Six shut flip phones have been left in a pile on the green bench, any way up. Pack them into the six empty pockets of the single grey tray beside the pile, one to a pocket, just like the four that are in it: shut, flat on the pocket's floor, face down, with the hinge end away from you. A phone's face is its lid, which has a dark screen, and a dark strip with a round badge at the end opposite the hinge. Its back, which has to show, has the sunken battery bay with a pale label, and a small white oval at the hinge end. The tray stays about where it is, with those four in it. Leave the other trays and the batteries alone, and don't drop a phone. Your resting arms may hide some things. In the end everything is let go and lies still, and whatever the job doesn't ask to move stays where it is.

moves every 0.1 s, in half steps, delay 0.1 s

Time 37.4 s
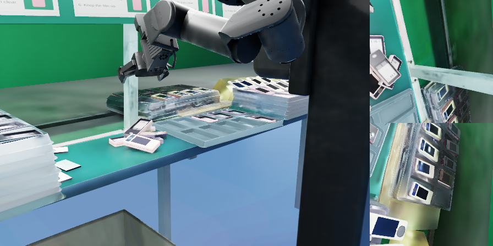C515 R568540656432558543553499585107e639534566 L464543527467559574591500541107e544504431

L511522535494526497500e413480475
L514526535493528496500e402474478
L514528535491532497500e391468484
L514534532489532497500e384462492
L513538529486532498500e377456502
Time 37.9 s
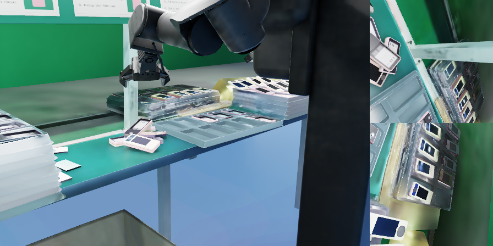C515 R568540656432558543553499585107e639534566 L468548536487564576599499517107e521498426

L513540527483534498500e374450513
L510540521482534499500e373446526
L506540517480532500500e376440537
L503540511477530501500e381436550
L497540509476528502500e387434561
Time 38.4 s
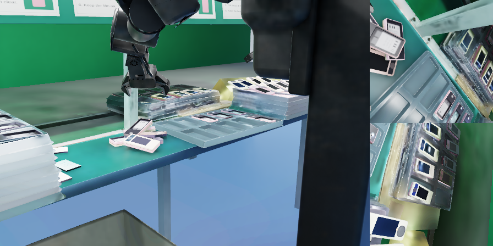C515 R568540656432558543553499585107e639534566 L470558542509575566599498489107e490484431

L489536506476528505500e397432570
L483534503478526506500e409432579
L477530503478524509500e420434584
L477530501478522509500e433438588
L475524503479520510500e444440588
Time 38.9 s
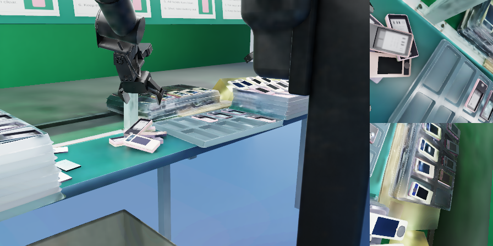C515 R568540656432558543553499585107e639534566 L467567544518586547595497468107e467468450

L466516506480516512500e455444585
L469512509485516510500e465452580
L473512505485514510500e475458573
L473508505488510510500e482464563
L476504508492508509500e488472550
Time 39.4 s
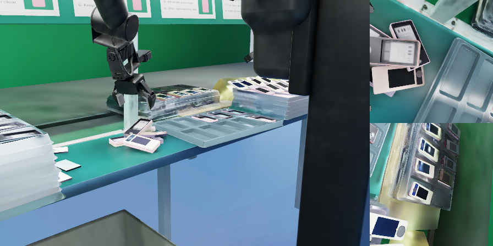C515 R568540656432558543553499585107e639534566 L460570545516594531590500456107e457456469

L483502503493506507500e492480537
L489500503496504504500e496488521
L496500502e499496510
hold
hold
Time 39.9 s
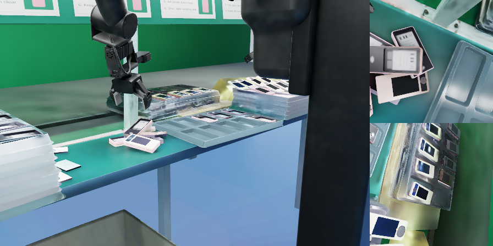C515 R568540656432558543553499585107e639534566 L457571546513595527588502453107e455452477

hold
hold
L504516507500500500462
L507530515500500500462
L512536517500502497470
L512536514500502497489
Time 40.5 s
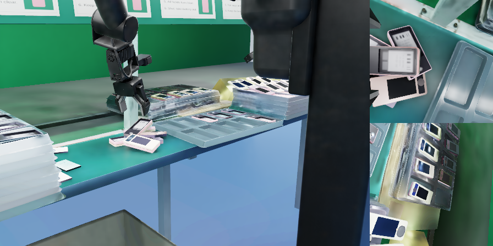C515 R568540656432558543553499585107e639534566 L458574548513595528588502453075e455454480

L509534511
L510530512
L509526511499502499500
L506524508
L504516504
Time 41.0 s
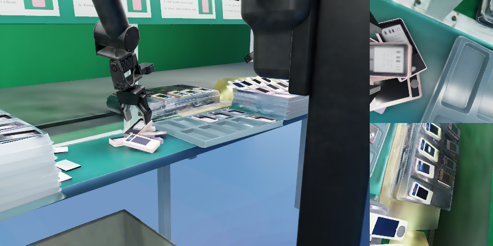C515 R568540656432558543553499585107e639534566 L460581552514595527588501452069e453458487

L504512504
L503512506
L502512504
L501506501
L502506504
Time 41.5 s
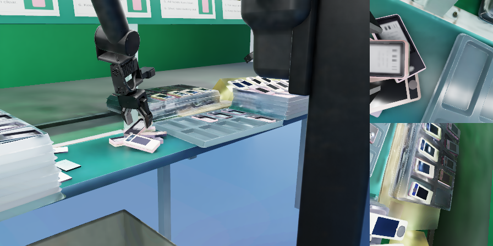C515 R568540656432558543553499585107e639534566 L460585552514595527587500452069e453460489

L502508504
L502508504
L503506503
L502504504
L500504503
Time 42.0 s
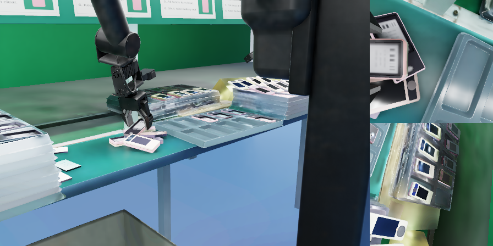C515 R568540656432558543553499585107e639534566 L461586553514595527587500452069e453461491

hold
hold
hold
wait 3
L500500500501500499469
L499500501500500500469
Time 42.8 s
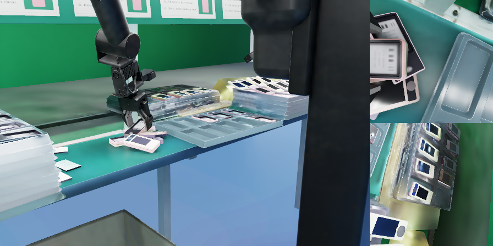C515 R568540656432558543553499585107e639534566 L461586553515595527587500452065e453462491

L499500499500500500478
L500500500500500500486
L500482500500500500486
L500466500499500499486
L500456506500516506490
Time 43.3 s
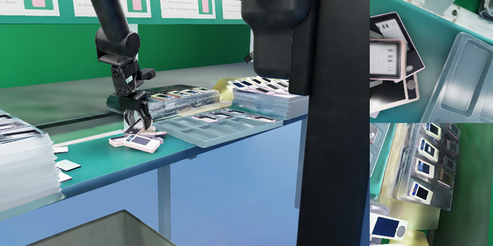C515 R568540656432558543553499585107e639534566 L461585553515595527587500451052e453460490

L500456508502530513490
L510462515502534513490
L516468521500536511490
L523478525500538511490
L526488530500536511490
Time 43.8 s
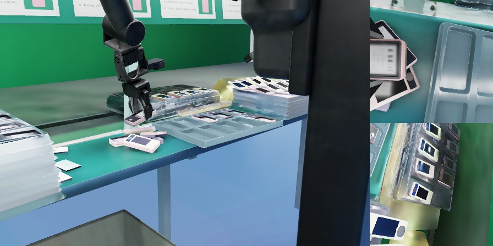C515 R568540656432558543553499585107e639534566 L463576556513596523571508430052e454453493

L529498530497536511490
L530502532497538511490
L530508529499538510490
L532512528497538509490
L529514528497538509490
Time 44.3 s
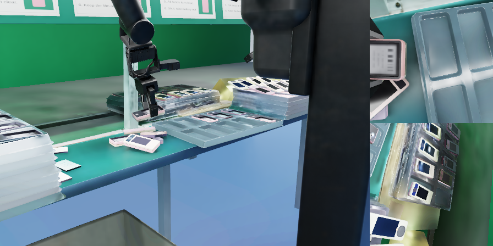C515 R568540656432558543553499585107e639534566 L470576563510598518542513410052e456450506

L530514529497538509490
L529516528497536509490
L529516528497538509490
L529516528497538509490
L528516529496538507490
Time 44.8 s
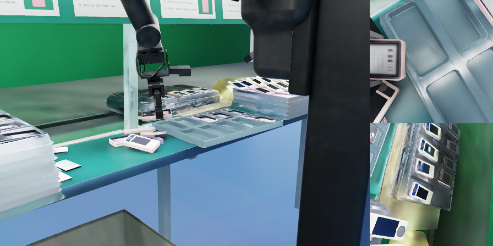C515 R568540656432558543553499585107e639534566 L477580571507599514509513401052e460451521

L528514526496538507490
L525514526497536506490
L525514523497538506490
L520512522496538507490
L517512517496538507490e510520521
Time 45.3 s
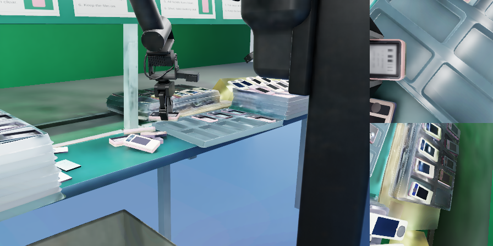C515 R568540656432558543553499585107e639534566 L484583577505599509474510404052e465453532

L513510515497534506490e503524508
L513508510497518500490
L510506510497520503490
L507504510497524503490
L507504507497522503490e496520496
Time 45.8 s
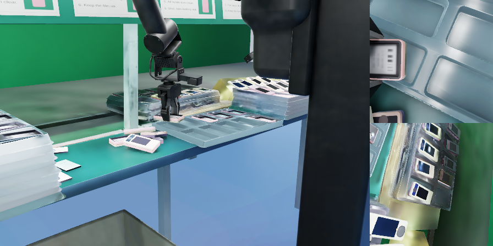C515 R568540656432558543553499585107e639534566 L487585581503600505450506414052e468456536

L500504503497512503490e484524482
L507504504499514499490
L507504507499524501490
L504502507497524503490
L503504503496528504490e499518501
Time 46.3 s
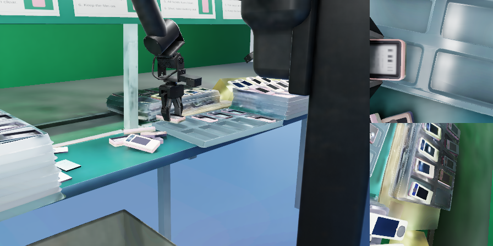C515 R568540656432558543553499585107e639534566 L488586582502600503434503425052e468459537

L502504504496534504490e499522499
L507502504497518500490
L502500504
hold
hold
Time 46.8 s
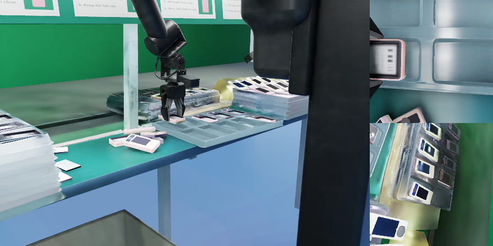C515 R568540656432558543553499585107e639534566 L488586582500600500423500437052e468462538

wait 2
L500512500
L501526499
L503528497
L498524496e491538486
L497516497e487536479
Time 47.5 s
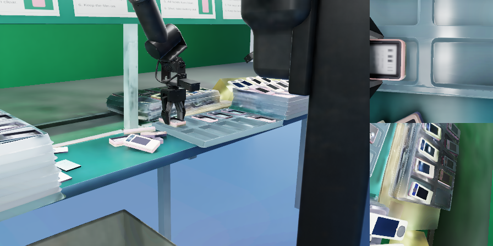C515 R568540656432558543553499585107e639534566 L489590583499600500422499437052e469465539

L503514497
L503508500499500499514
L500502500499500499514
L497470494501496501512e479492469
L494440486503492503500e466470451
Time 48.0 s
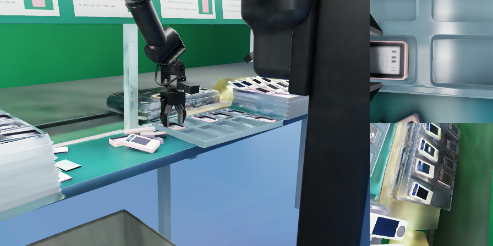C515 R568540656432558543553499585107e639534566 L488591582499600499423499437063e467468535

L482446469506490500500
L471462453507490501500
L475480454503492503500
L475488451501494501500
L469492443504492501500
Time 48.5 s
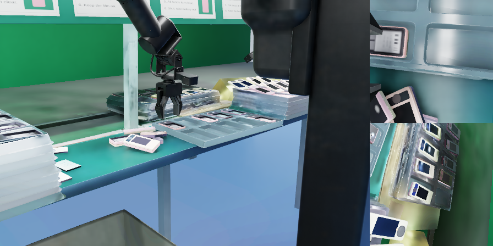C515 R568540656432558543553499585107e639534566 L484582573498600502427500431066e459462522

L475496454501492501500
L478498454501494501500
L472498446504492501500
L469498431503488500500
L470498436504488501500
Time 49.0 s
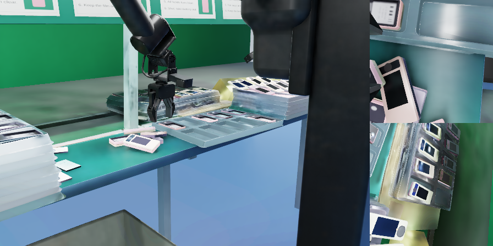C515 R568540656432558543553499585107e639534566 L478582560497600505432501427066e455460509

L470498441504490501500e493484444
L475498443504490501500e496484446
L472496448503490503500
L476498450504488501500
L476498455504490501500
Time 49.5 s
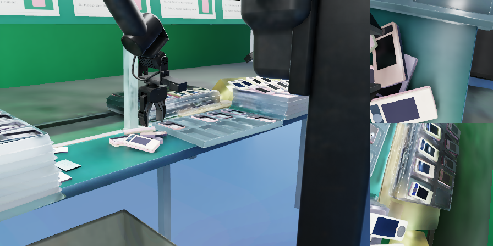C515 R568540656432558543553499585107e639534566 L471581546495600508438503421066e453457494

L480500454504490501500
L481498459506490500500
L482498461506488500500
L482498466504488501500
L486500468504490501500
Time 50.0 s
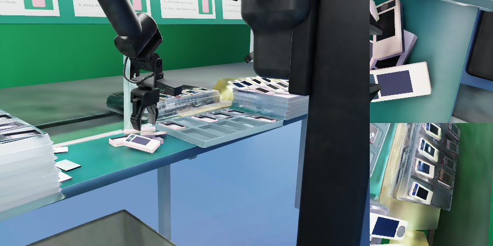C515 R568540656432558543553499585107e639534566 L466581535493599512445506416066e454457480

L487498473506490500500
L490498476506490500500
L491498486504494501500
L494500489503494500500
L494498489503494500500
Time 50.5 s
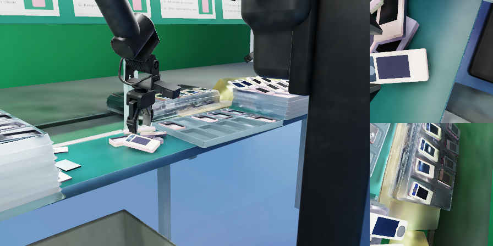C515 R568540656432558543553499585107e639534566 L463581529492599515451509413066e456458471

L495500487503494500500
L498500493
L498500496503496500500
L497498494504494501500
L497498492504494501500
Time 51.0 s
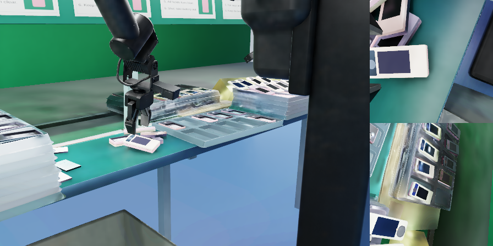C515 R568540656432558543553499585107e639534566 L462581527491598516455511411066e458459466

L498500493503492500500
L497500494506490500500
L498500496503494500500
hold
hold
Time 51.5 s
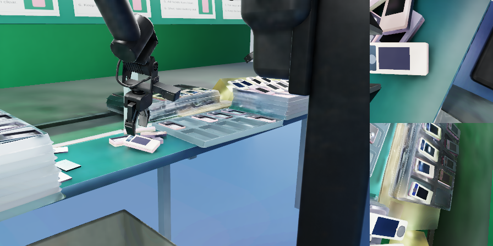C515 R568540656432558543553499585107e639534566 L462581526489598518460513409066e459460462

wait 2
L499512504504500496500
L496526507508500491500
L497534503505502491500
L500530500505502491500
L503520497503502494500
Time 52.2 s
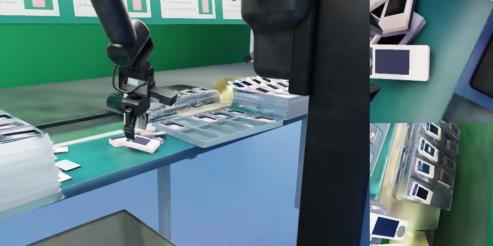C515 R568540656432558543553499585107e639534566 L461585528495597524461520410066e458461465

L501518496
L501516501
L500514500
L501510499
L500508500
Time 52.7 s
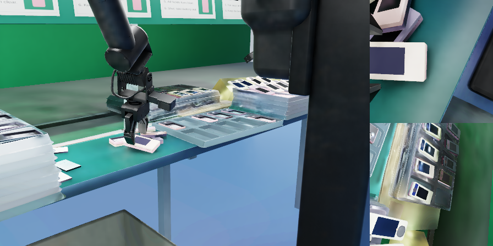C515 R568540656432558543553499585107e639534566 L461589528496597525460521411066e457463468

L501510501
L500510500
L500510500
L500510500
L500506500
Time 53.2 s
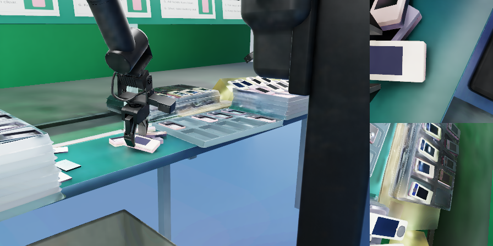C515 R568540656432558543553499585107e639534566 L461591529496597525460521411066e456464470

hold
hold
hold
hold
R490500488496494504465 L501502499500500500472
R478500474492488509465 L501502499500500500472
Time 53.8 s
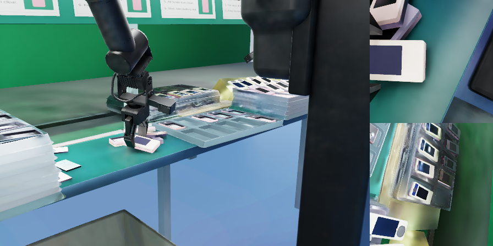C515 R568540655431558542552500585103e639534566 L461591529496597525460521411062e456464470

R477502469489488509473 L500502500500500500481
R477504469488488510492 L500502500500500500486
R474502470488488510500 L500478500507488490486
R475500471489488509500e516494507 L500454500514476480486
R478500474490488510500e520492508 L494434506514476480490
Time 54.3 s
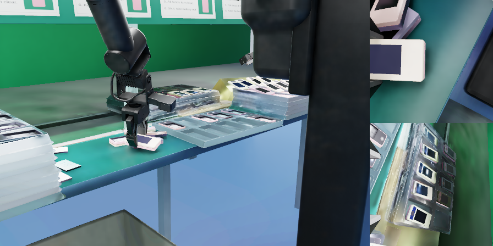C515 R561540647421555528541513590072e639534565 L462589528501596527467525409052e458464467

R490504482492492506500 L495424511512480484490
R490504482493492504500 L492428514512482487490
R491502489496494502500 L492452520513488493490
R490502488494494503500 L496444527510488493490e493444513
R483500481492492506500 L510434524508484486490
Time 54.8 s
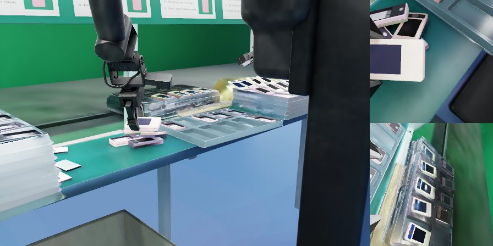C515 R557541642417553518534521592072e641533567 L463575529510593535486536408052e466463450

R483500481493492507500e516494510 L510436518505486486490
R481500479493490507500e520492511 L519446526507486484490
R490506479492490503500 L533454537507484481490
R487502479493492504500 L535464533505486483490
R484500479492492506500 L538474539507486481490
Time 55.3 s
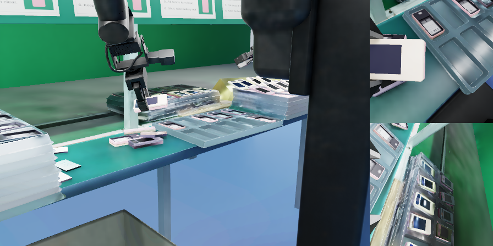C515 R553541637413549508525529592072e643532568 L469561536519588543506542410052e465452453

R478500476490490507500 L546480547507482479490
R483502481492492506500e512494514 L541484541507486481490
R481500479492490506500e516494515 L543488541505488480490
R485504478493488504500 L548490548505482474490
R485502481493492504500 L542490540507486479490
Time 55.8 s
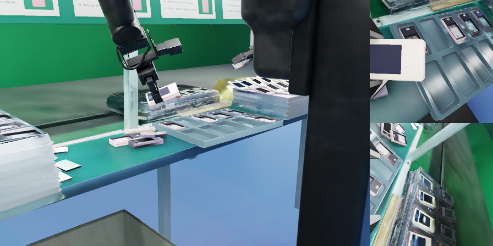C515 R548541631410544497515537592072e644532570 L479557547527583549527543414052e467462450

R484500479492490506500 L541490539505486477490
R478500474490488507500 L548488548505482472490
R484500482493492504500 L536486543507488479490e542600482
R483500481493490504500e510496518 L534486540507488479490e532582498
R478500474490488507500e510494521 L539486549505482472490
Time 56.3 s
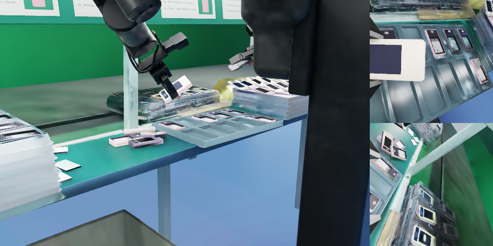C515 R544541626409539486505545589072e643532572 L489555556537575555545537419052e475486444

R477504472489486506500 L552484552503482465490
R475502468487486507500 L549484553503484465490
R474500470489484509500 L546484550502484466490
R474500470489484509500 L544486547502484466490
R474500470489486506500 L542486543502488463490
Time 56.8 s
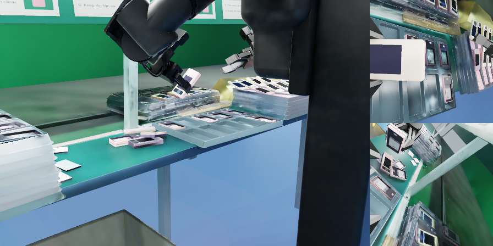C515 R538541618409530471491554584072e642532576 L500553567548561563567520429052e482503448

R475500468489486506500 L539488540499488463490
R475500468487484507500e494500524 L535490539498488465490
R474500470487484507500e494500527 L536488537499488463490
R474502472490486504500 L532490533498490462490
R474500470489486506500 L529490530496492463490
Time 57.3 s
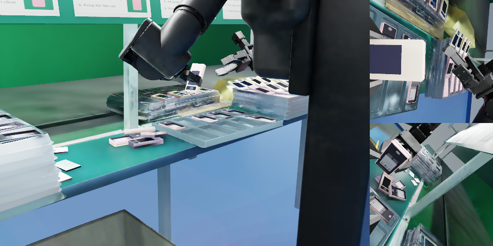C515 R532541610413521456477561575072e640533581 L509550576558544568577494437052e489516454

R474498470487484507500 L525492529496492463490
R474498470487484507500 L526490528496494463490
R471498470490484507500 L525492523495494462490
R471500470490484507500 L520492522495496462490
R472498471489484506500 L516494518493498463490
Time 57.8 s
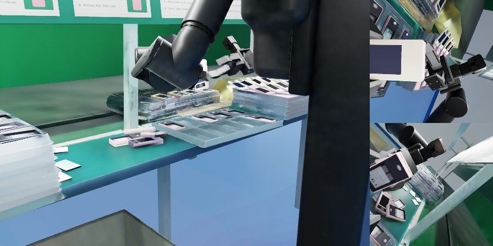C515 R525541602419510443463567564072e634534585 L516549583566526570574464443052e495524461

R472498471489484506500 L513492518493498463490
R472498471489484506500 L510492515493498463490
R472498474489486506500e478500526 L509494514493500463490
R483496486493492504500e491498521 L503496508497500477490
R487502490 L500496508497500477490
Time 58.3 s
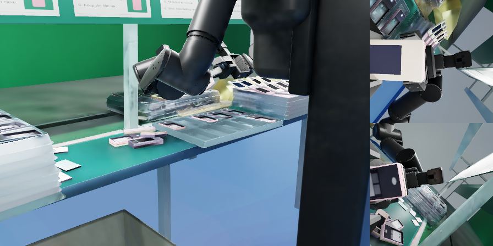C515 R519541595427500432452571552072e628535589 L519548586571509570559439447052e500529467

R486502486 L503494506494502472490
R487500488 L503498506497502480490e495504514
R490498490 L499496504501502493490
R488498492
R490498490 L501496501
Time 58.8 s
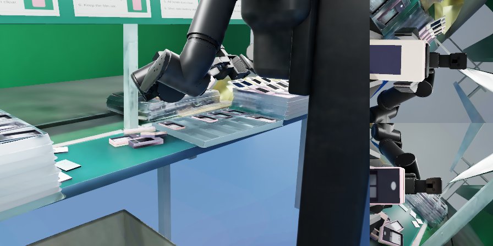C515 R516541592427500432452571552072e627535589 L519547587573500569549429448052e500530469

R494498494e502496510 L504496501
R494498494e503496511 L504498501
R494502494
R493500493
R493500496
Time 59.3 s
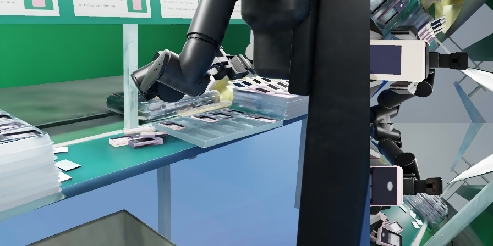C515 R515541590427500432452571552072e626535590 L519547587573500569548429448052e500530469

R493500496
R494500497
hold
hold
hold
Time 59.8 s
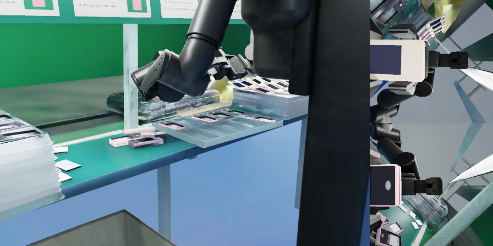C515 R514541590427500432452571551072e626535590 L519547587573499568548429448052e500530470

R501498501500500500466
R504498501501500499466
R504498501501500499477
R503500503500502500486
R501502501500502500486 L499500499499500501520
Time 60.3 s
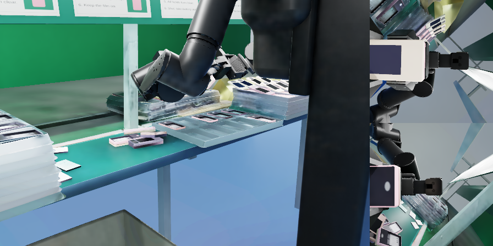C515 R514541590427500431452571552052e626535590 L519547587573499568548430448052e500530469

R501502501500500500486e507496510 L499500499499500501520
R519478512504500487490e513490524 L484500488500498500516
R537460525508500474490 L473502477500498500505
R528456526510500484490 L477504478
R536494518508502483490 L477510481483500500500
